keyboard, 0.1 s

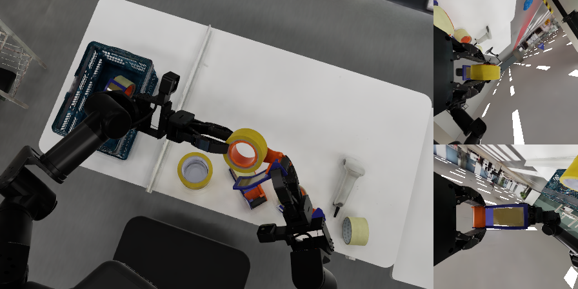R 164 961 133, -40 -41 82, -33 -77 -55, 60. L 42 983 190, 92 -15 -36, -34 -76 -55, 54. Camera 1293, 1 98 19, 100 -1 0

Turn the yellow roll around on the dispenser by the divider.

R> x41 L> r2
